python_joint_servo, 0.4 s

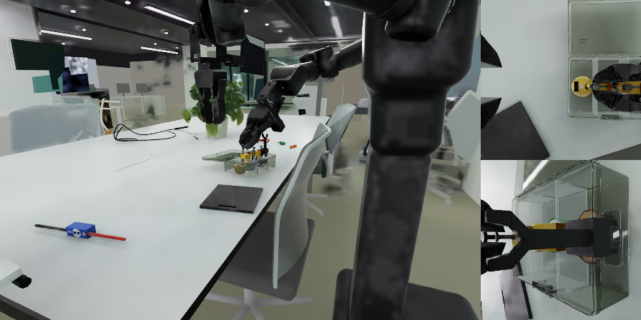R joints -75 -49 90 -116 109 -35 -2, 421 5 97, 24 69 -69, -94 34 2, 11. L joints -107 38 -104 -105 17 44 -77, 474 130 193, -2 -3 -100, -94 34 1, 32. Camera 89 833 297, 38 -89 -28, -92 -39 -1
right.servo_j([-1.318, -0.853, 1.565, -2.024, 1.901, -0.608, -0.028])
right.gripper.move(0.011)
left.servo_j([-1.862, 0.671, -1.818, -1.838, 0.299, 0.766, -1.341])
left.gripper.move(0.032)

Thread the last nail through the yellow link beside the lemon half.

right.servo_j([-1.299, -0.842, 1.577, -2.008, 1.921, -0.590, -0.029])
right.gripper.move(0.000)
